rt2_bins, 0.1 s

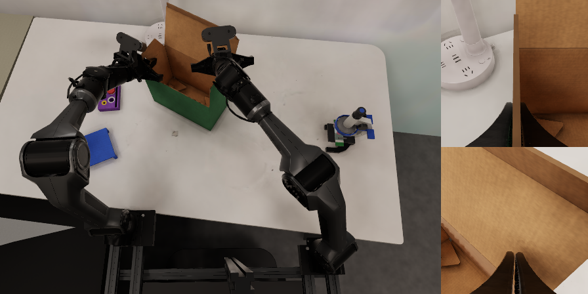R 475 63 240, 74 20 -64, 26 -97 0, 0. L 495 277 166, 76 -33 -57, -40 -92 0, 3. Camera -23 2 878, 34 4 -94, 12 -99 0

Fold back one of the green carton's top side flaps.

0 123 136 127 128 128 127 255 128 128 128 128 128 128 255
